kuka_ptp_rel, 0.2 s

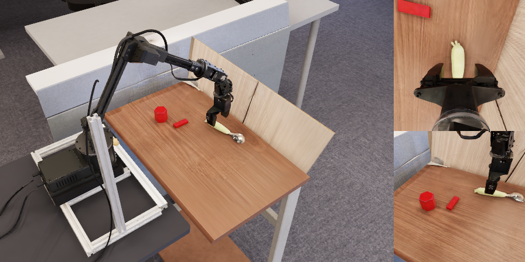R joints -6 31 2 2 55 69, 380 -41 39, 1 1 -100, 97 22 2, 51. Camera -177 -763 798, 41 62 -67, 83 -56 -1

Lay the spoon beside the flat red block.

PTP_REL {A1 0.12, A2 0.04, A3 -0.04, A4 0.00, A5 -0.03, A6 0.13}
GRIP(51.8)
